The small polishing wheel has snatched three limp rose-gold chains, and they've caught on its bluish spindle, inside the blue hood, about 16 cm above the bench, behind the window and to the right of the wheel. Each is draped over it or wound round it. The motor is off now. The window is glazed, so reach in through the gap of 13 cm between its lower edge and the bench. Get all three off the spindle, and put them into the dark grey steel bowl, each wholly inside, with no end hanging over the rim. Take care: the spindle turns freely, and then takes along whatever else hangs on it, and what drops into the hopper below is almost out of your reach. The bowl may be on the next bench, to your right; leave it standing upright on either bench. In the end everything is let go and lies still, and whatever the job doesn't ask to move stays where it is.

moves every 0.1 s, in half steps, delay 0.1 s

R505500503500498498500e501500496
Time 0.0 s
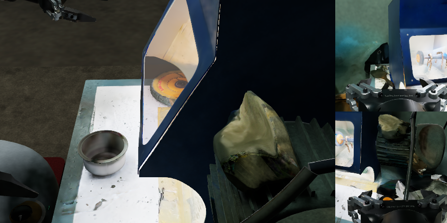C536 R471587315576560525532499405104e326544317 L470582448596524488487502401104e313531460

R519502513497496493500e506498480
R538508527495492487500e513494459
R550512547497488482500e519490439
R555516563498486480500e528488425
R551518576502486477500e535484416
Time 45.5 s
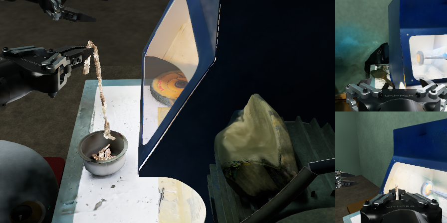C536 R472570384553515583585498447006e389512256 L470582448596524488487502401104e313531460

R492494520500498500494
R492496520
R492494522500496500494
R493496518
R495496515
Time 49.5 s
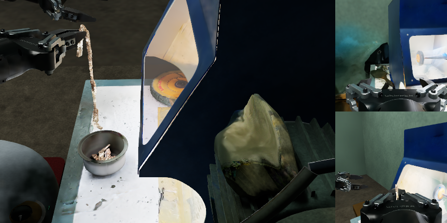C536 R468569392550516585587498450006e386521258 L470582448596524488487502401104e313531460

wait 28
R506520501
R513538502
R518556499
R520558498496500503495
R514570497485500509495
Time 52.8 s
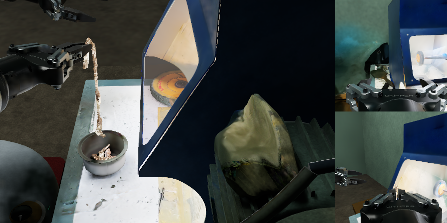C536 R470576393549516585587499450006e385527261 L470582448596524488487502401104e313531460

R507574497478500512495
R502552498483500509495
R502552500483500509495
R502566500478500512495
R504550499483500509495
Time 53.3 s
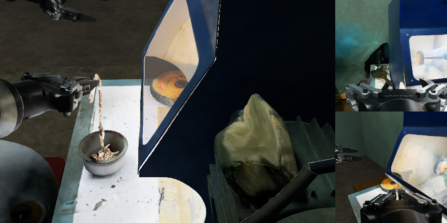C536 R471593393546535581587499451006e386533263 L470582448596524488487502401104e313531460

R504548499485500507495
R502566500480500510495
R500572502480500512495
R503564504481500510495
R504540501489500506495
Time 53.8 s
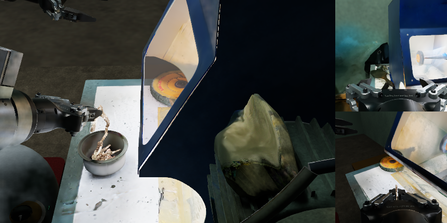C536 R471608393542552574587499451006e388541267 L470582448596524488487502401104e313531460

R502534502491500506495
R502540500489500506495
R500540502489500506495
R502524500493500503495
R502520500494500503495
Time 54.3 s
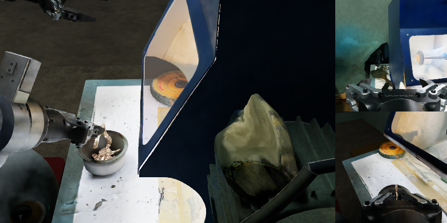C536 R471617394539561569587499451006e390547271 L470582448596524488487502401104e313531460

R502522500494500503495
R502522500494500503495
R502518498
R502516498496500503495
R500516500494500503495
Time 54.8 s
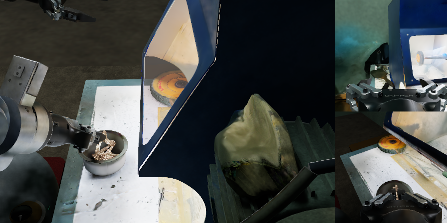C536 R471621394538564566587499451006e392549273 L470582448596524488487502401104e313531460

R500514502
R500514500496500503495
R502512498e516498497
R502506500498500500521e515494495
R501504496500500500521
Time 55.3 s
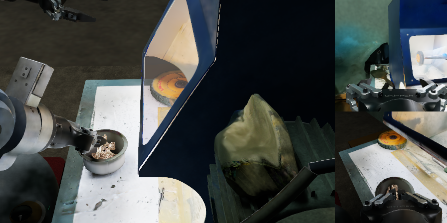C536 R471624394537567565587499451007e393550274 L470582448596524488487502401104e313531460

R501504496500500500517
R501504494498500500505
R501504496
hold
hold
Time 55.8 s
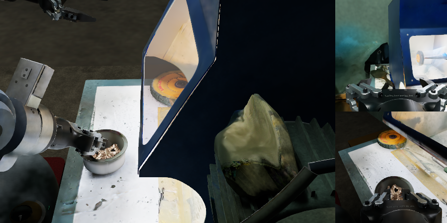C536 R471624394537567564587499451025e394549273 L470582448596524488487502401104e313531460

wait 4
R497454496
R495410495
R491382483
R478388470
R483436477e501436463
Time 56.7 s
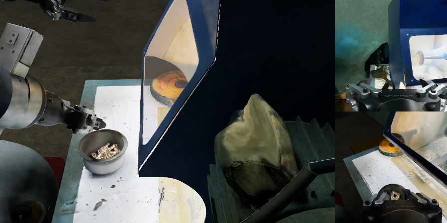C536 R469609390536568564587499451025e394543268 L470582448596524488487502401104e313531460

R491474498e505474485
R496496503
hold
hold
hold
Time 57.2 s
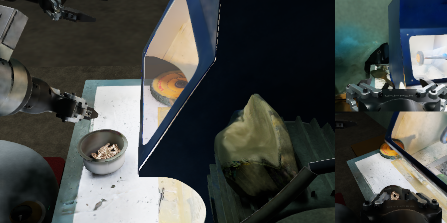C536 R468603388537568564587499451025e394536264 L470582448596524488487502401104e313531460

hold
hold
hold
hold
hold
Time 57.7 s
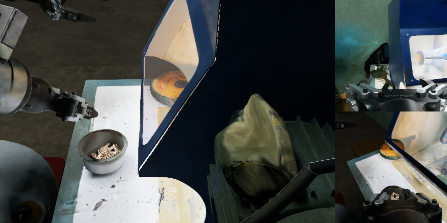C536 R468603388537567564587499451025e394536264 L470582448596524488487502401104e313531460

hold
hold
hold
hold
hold
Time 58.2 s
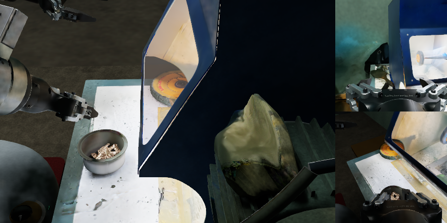C536 R468603388537567564587499451025e394536264 L470582448596524488487502401104e313531460

done
